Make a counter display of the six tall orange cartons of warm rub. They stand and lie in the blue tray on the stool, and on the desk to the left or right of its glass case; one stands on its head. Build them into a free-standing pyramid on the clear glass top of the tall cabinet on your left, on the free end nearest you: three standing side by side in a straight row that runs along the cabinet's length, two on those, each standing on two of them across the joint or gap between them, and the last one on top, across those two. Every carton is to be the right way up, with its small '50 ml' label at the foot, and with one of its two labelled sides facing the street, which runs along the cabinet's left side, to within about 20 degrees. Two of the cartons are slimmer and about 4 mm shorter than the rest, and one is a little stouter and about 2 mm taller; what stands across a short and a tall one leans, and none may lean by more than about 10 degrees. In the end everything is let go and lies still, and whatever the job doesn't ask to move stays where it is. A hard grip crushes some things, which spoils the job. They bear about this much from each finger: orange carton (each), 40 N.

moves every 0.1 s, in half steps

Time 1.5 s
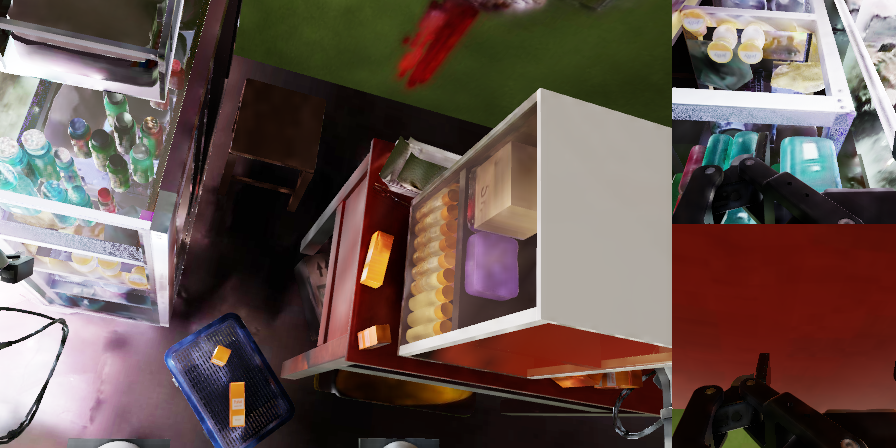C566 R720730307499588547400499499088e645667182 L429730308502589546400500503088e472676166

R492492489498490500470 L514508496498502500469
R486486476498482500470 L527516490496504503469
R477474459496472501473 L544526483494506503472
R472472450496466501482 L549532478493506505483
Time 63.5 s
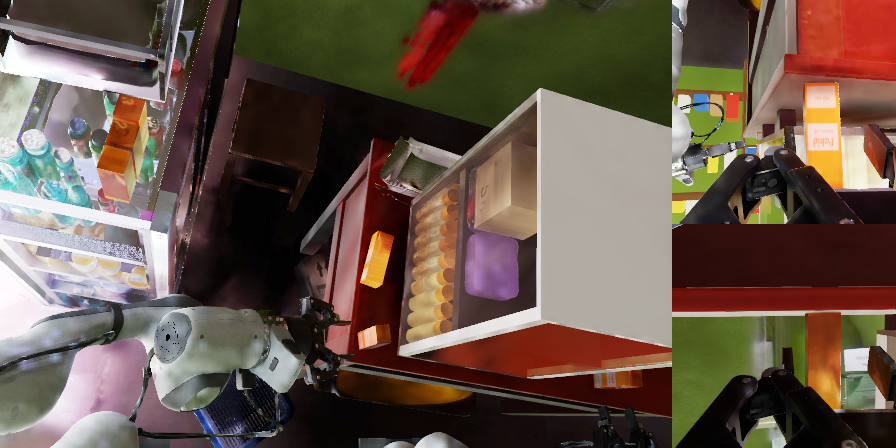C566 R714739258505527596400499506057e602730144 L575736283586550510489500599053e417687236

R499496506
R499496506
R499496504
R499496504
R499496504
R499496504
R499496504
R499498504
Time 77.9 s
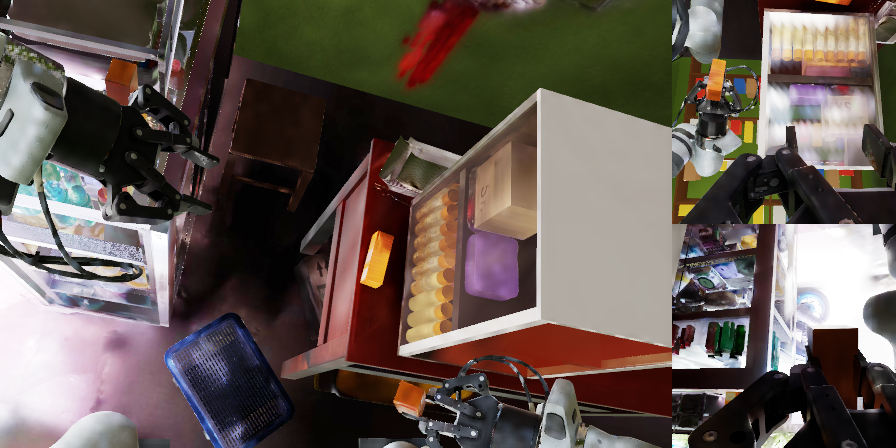C566 R579687255429564529466504406024e607716145 L506639308583555494506503600051e418685233

L548528454501502496500
L546526458501502494500
L547528460501502492500
L548530460501504492500
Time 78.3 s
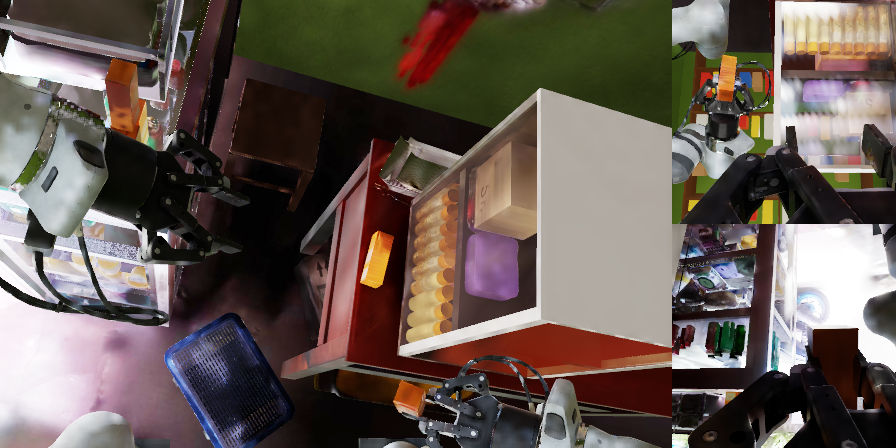C566 R579687255429564529466504406024e607716145 L515644300585552492508501600051e414689227

L548530460501502492500
L551528462501502492500
L551530462500504490500
L551530464500506490500
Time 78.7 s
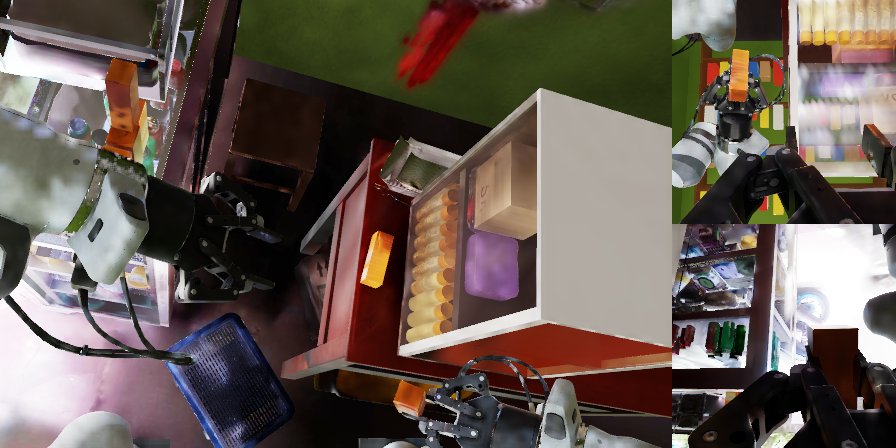C566 R579687255429564529466504406024e607716145 L527650291588546489512500599051e410694224

L551530466500506490500
L551528462498508490500
L551526464498506490500
L551526464498508490500
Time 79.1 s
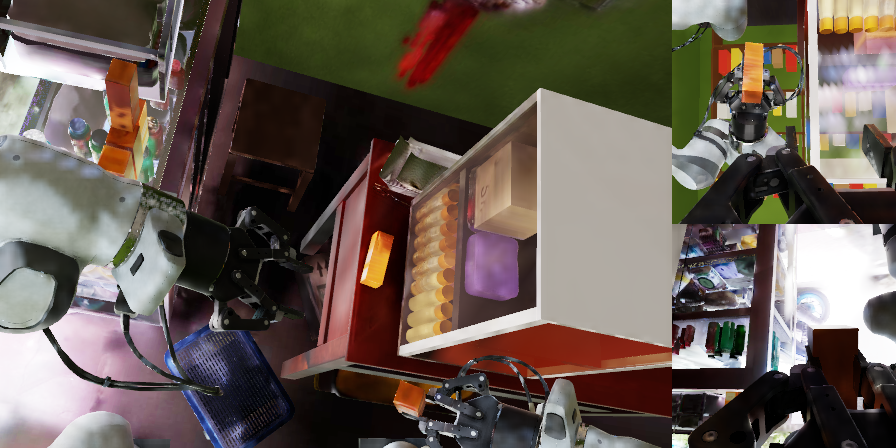C566 R579687255429564529466504406024e607716145 L537656284590540484517500599051e407698224

L550526460499508492500
L550524460499508492500e497506505
L551524462501508492500
L548526458501508494500
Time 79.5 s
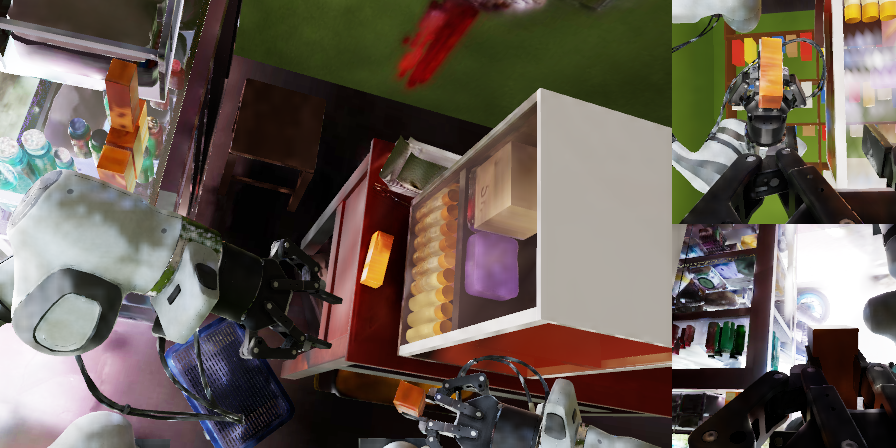C566 R579687255429564529466504406024e607716145 L546660277591536479523499597051e407699226

L546524458499508496500
L546522458499508496500
L541522461501508496500
L537522466501506496500
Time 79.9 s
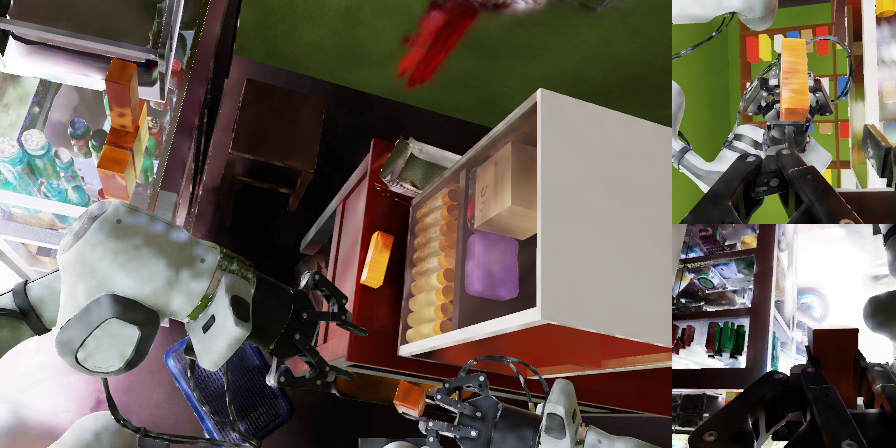C566 R579687255429564529466504406024e607716145 L557666268590534473529498596051e407699230

L528518473502504498500
L521514479500504498500
L516512483
L514510486500502498500
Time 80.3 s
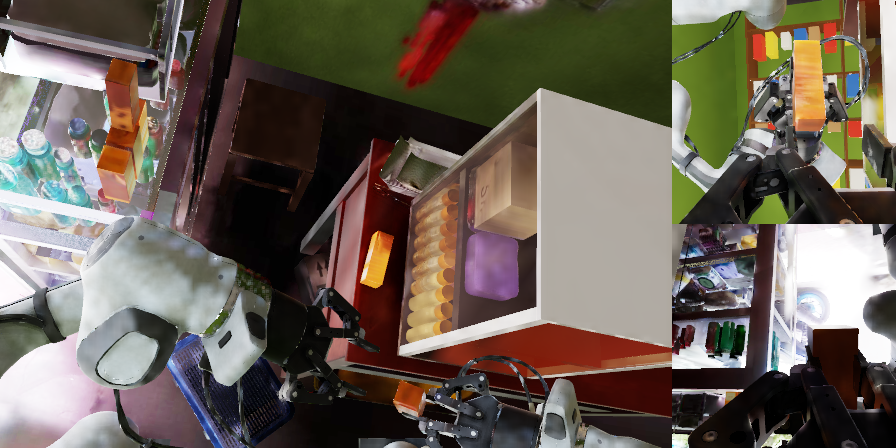C566 R579687255429564529466504406024e607716145 L561668264590533471532497595051e407699232

L512510488
L510508488502502500500
L511508490
L511508490
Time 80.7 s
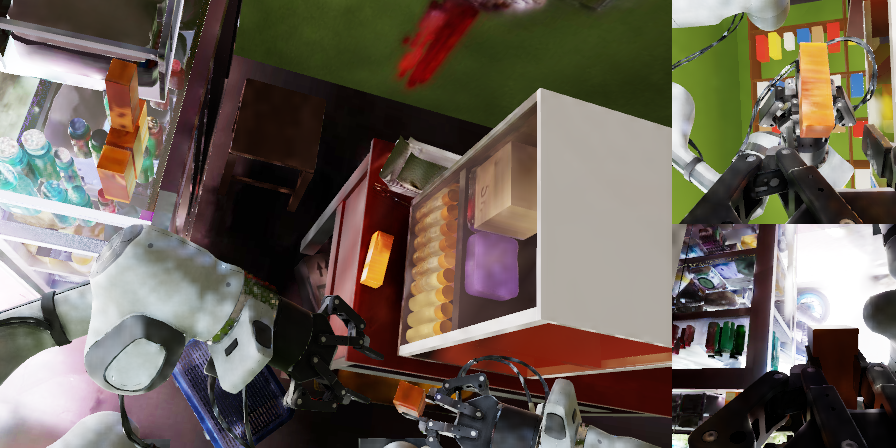C566 R579687255429564529466504406024e607716145 L563670262589533470533496594051e408699233

L513508490500502500500
L509506493
L504502499
hold
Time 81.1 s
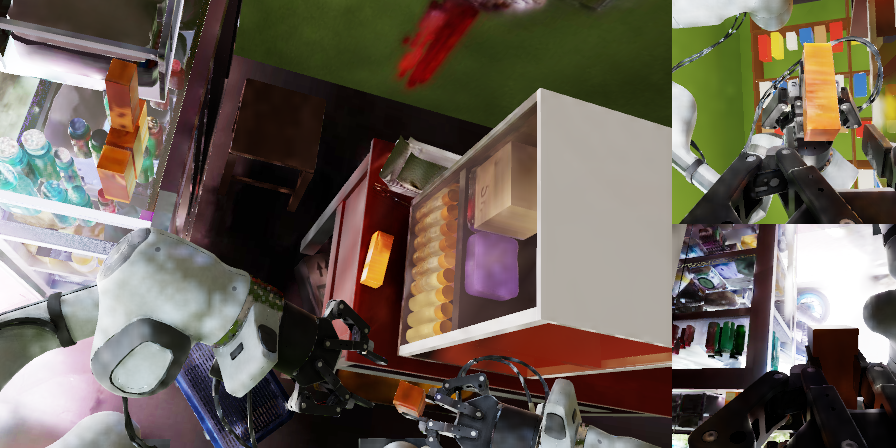C566 R579687255429564529466504406024e607716145 L564670261589533469534496594051e408699234

hold
hold
hold
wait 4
L519506493502500498500
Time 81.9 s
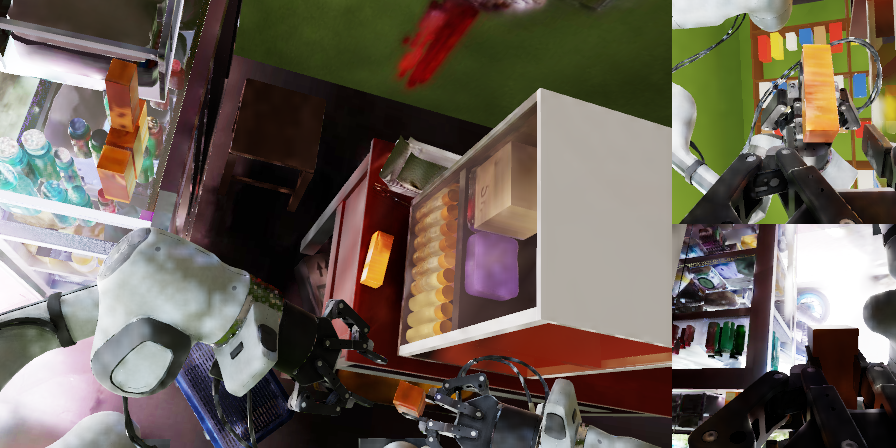C566 R579687255429564529466504406024e607716145 L564671261589533469534496594051e408698234

L537514488503502495500
L554518482503504495500
L556516483
L547512487
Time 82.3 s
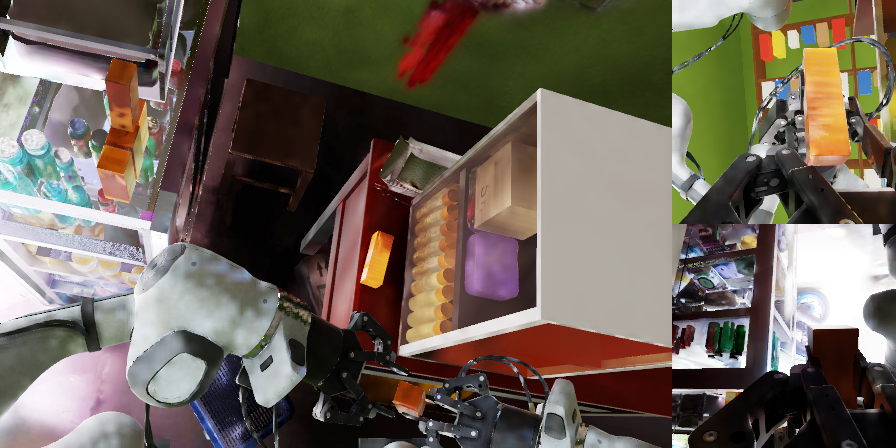C566 R579687255429564529466504406024e607716145 L574674258589533468536494593051e412695238

L539510488
L523506490500500498490
L515502494500500498490
L507500495500500498460
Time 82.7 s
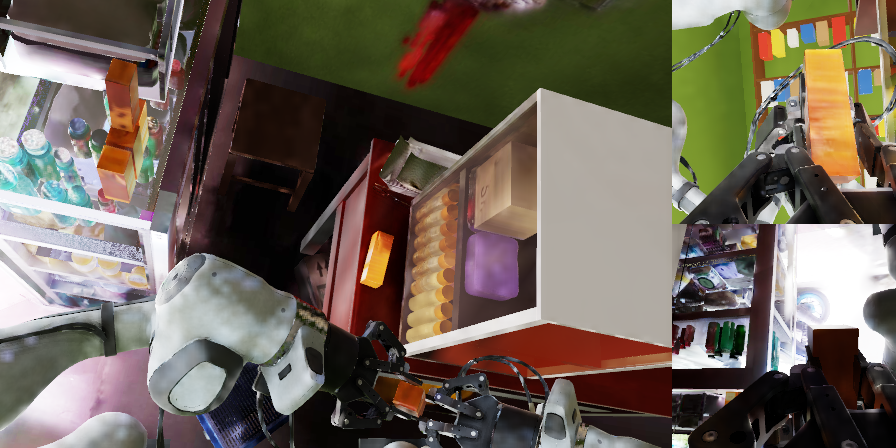C566 R579687255429564529466504406024e607716145 L578676256589532468536494593040e414693241

L504500497500500500460
L502498498500500500462
L502498500500500500472
L502498500500500500476
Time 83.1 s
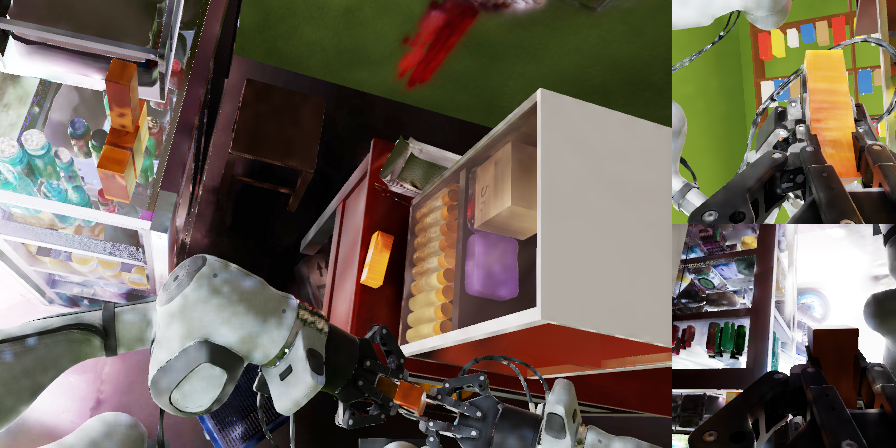C566 R579687255429564529466504406024e607716145 L578676256589532468536493593024e414692241

L502498500500500500476
R498500500500500500530 L502498500500500500476
R498500500500500500530
R498500500500500500529
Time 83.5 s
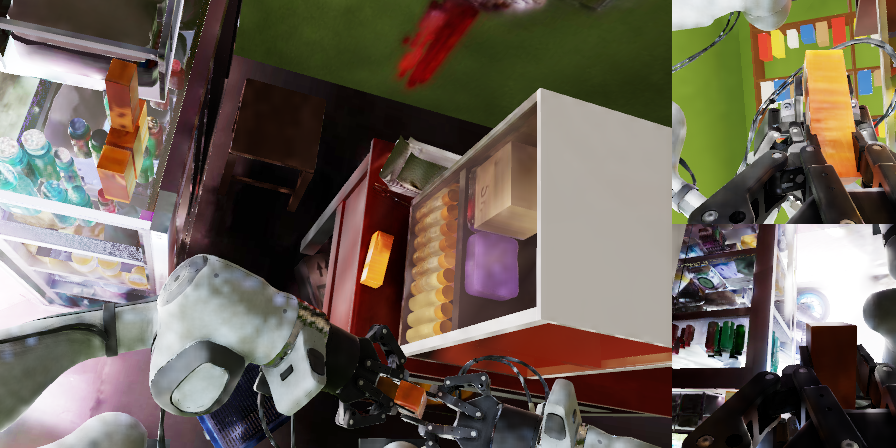C566 R579686255429564529466504406038e607716145 L579676256589532468536493593024e414692241

R500502500500500500521
R502502500500500500512
hold
R506498499
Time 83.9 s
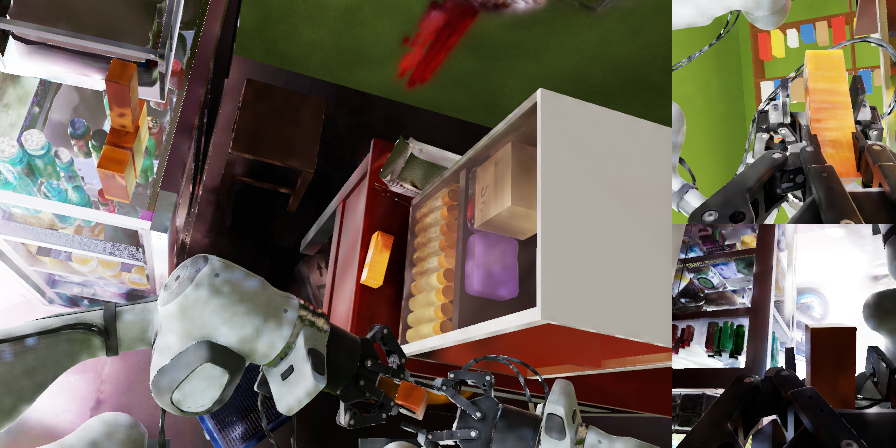C566 R579686255428564529466504406054e607716145 L579676256589532468536493593024e414692241

R510494498
R521484493
R531478489
R536472486
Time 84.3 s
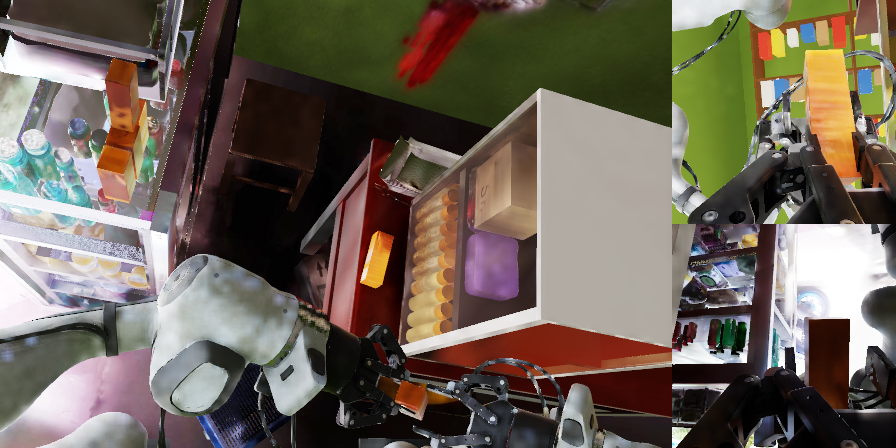C566 R583683253428563529466504406054e608714145 L579676256589532468536493593024e414692240

R536472486
R521484493 L476492516498490502490
R508496499 L455482533497478505490
R500506502 L454486531499480506490
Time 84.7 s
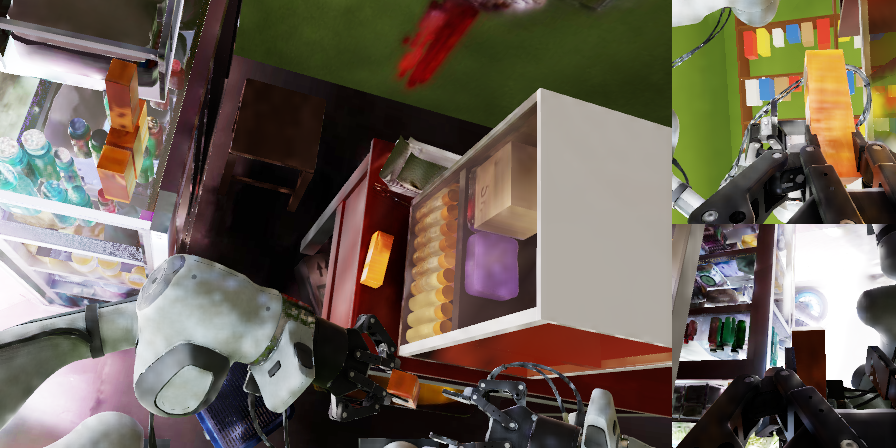C566 R587679252428564528466504406054e611711146 L575673260591532474529495596024e412693237

R502504502 L455492525497482509490
L458486531493478507490
L455482533497478507490
L446488533497476509490
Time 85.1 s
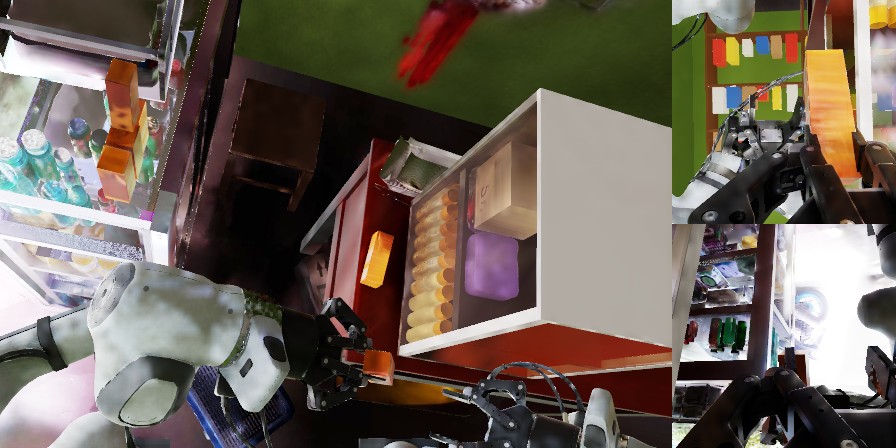C566 R587680252428564528466504406054e611711146 L566671266592536487514499599024e409695223

L449484536495474507490
L456486531497476507490
L454488529495476509490
L451484536495474509490
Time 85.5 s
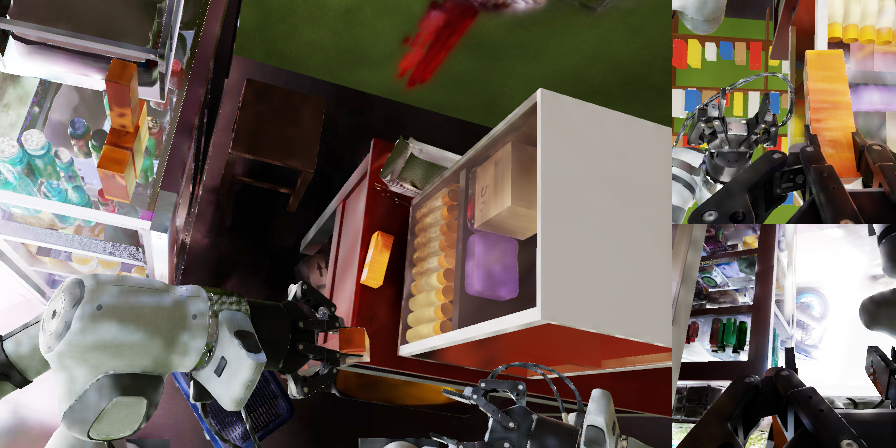C566 R587680252429564529466504406054e610711146 L555667274591540504494503600024e409695208

L453484534497478507490
L452486530495478507490
Re489496506 L453484534495474507490
Re487496506 L455484533497476509490
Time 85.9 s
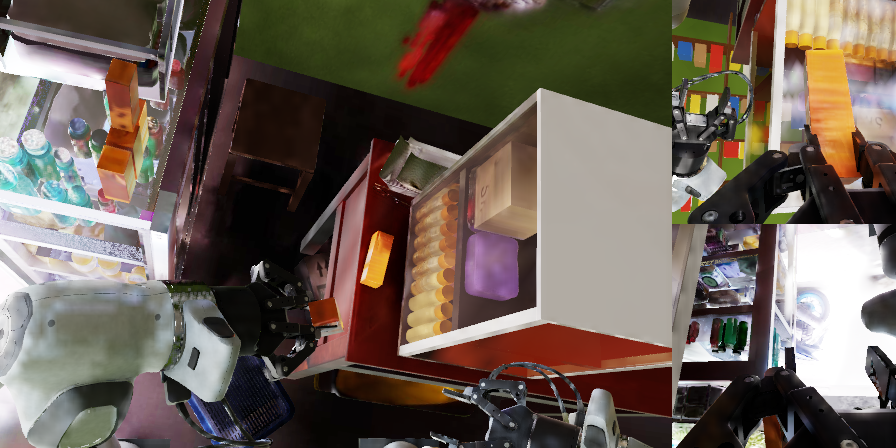C566 R587680252429564529466504406054e610711146 L544663281588544519476505597024e412695198

L452484532495476509490
L453484538493476507490
R496498499 L455482535495478507490
R496498499 L452484532495478509490
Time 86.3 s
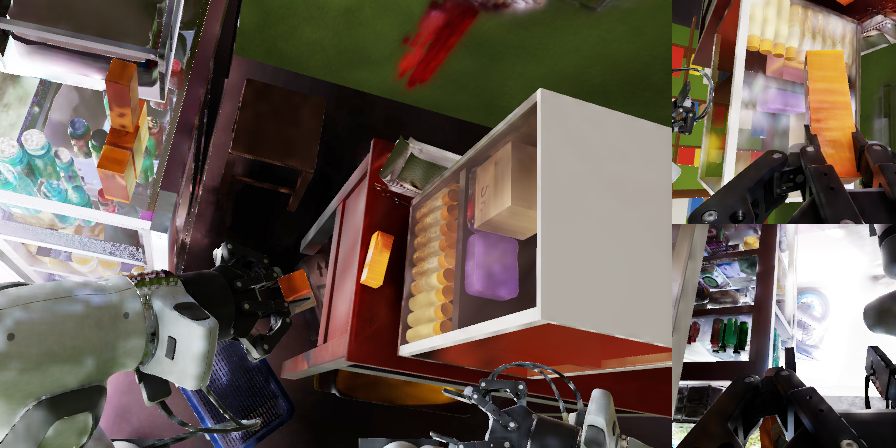C566 R587680252429564529466504406054e609711146 L535660288581549531460508591024e417693189

L449484536495474509490
L453484534495476509490
L454484531495476507490
L451484536495474507490
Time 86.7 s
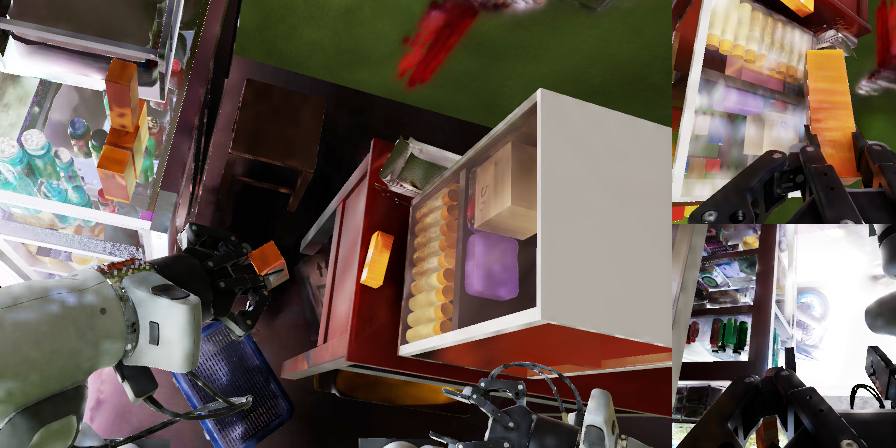C566 R587680252429564529466504406054e609711146 L524656295572554544444508582024e423690183

L453486534497476507490
L454484529495476509490
Re489496506 L451484536493474507490
Re487496506 L455484533495478507490
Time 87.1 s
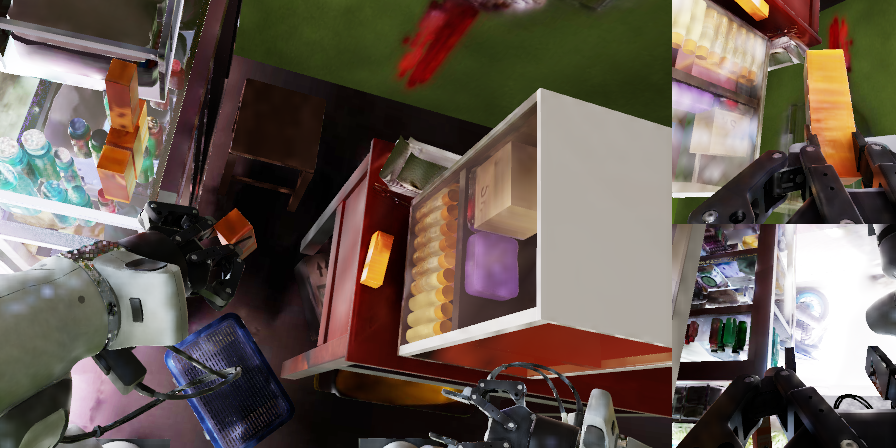C566 R587680252428564528466504406054e609711146 L515653301562558553431508572024e429686180

L454486531495478507490
L451486536495472507490e548472484
L455486533495476507490e547472487
L456484529495476507490
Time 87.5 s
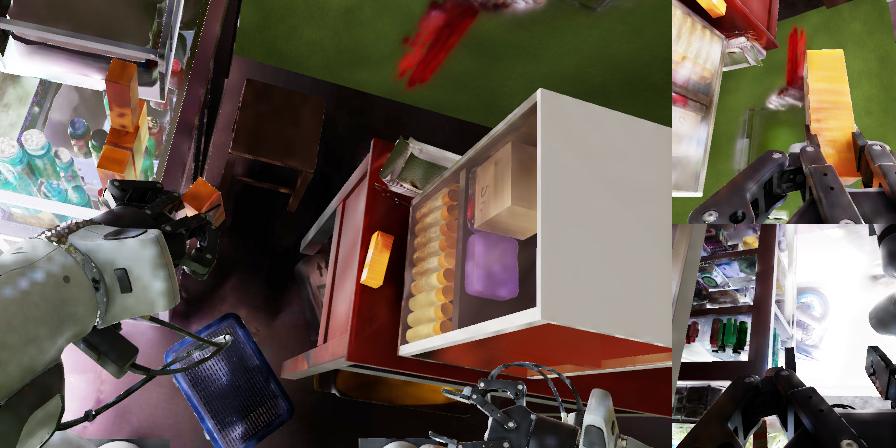C566 R587680252429564529466504406054e607711147 L504650309548562562418507557024e438681177

L451484534495474507490
L454484531497478507490
L458484531495478507490
L451484536495474505490
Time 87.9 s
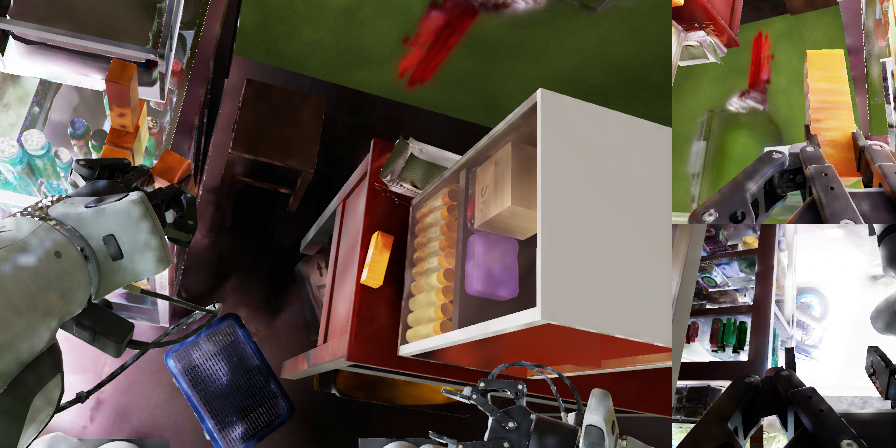C566 R587680252429564529466504406054e607711147 L494646315534565568409505541024e444677178

L453484534495476507490
L462486528495480507490
Re489496506 L461488524495480505490
Re487496506 L460488526495480505490
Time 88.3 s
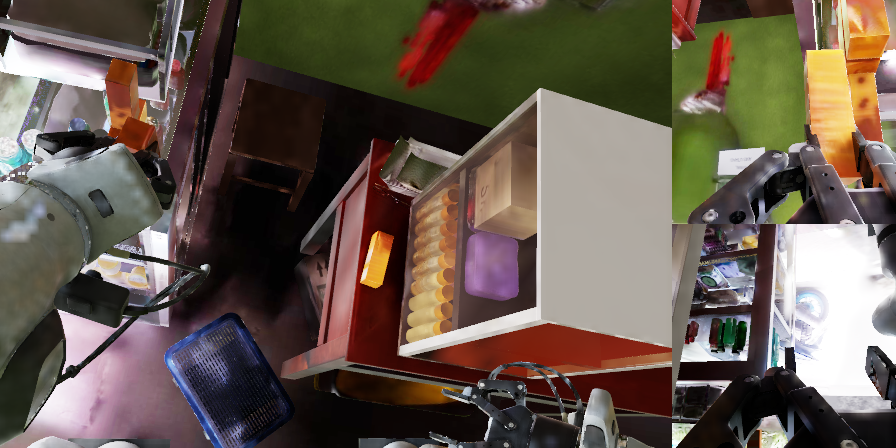C566 R587680252428564528466504406054e607711147 L485643321521568570404503526024e451672180

L471492523495486505490
L478494517497488505490
L481494511498490502490
L483496509498492502490
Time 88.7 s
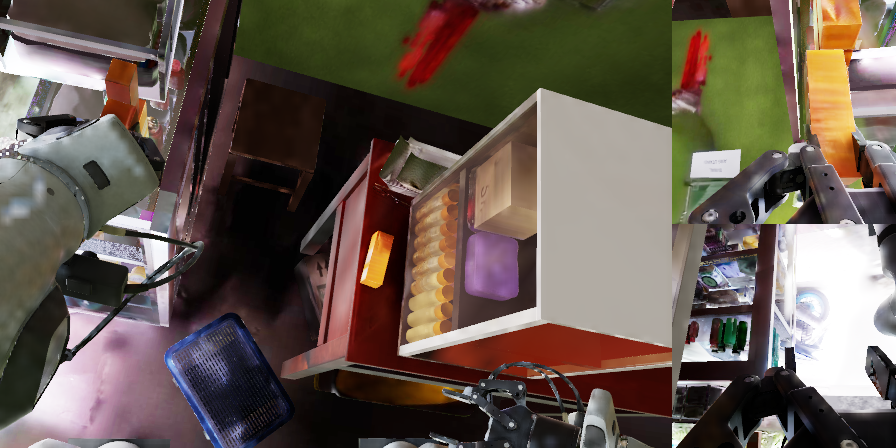C566 R587680252429564529466504406054e605711148 L480642324514569571402501518024e454669183

L487498508496494503490
L487498510496494503490
L487496510498494502490
L487496508498494502490
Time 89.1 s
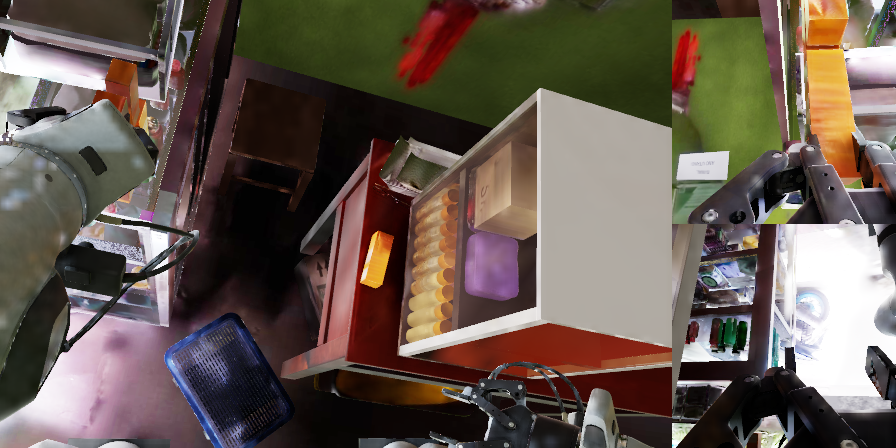C566 R587680252429564529466504406054e605711147 L478641326510570571401501514024e456668184

L491498507
Re491496505 L497500505
Re491496505
hold
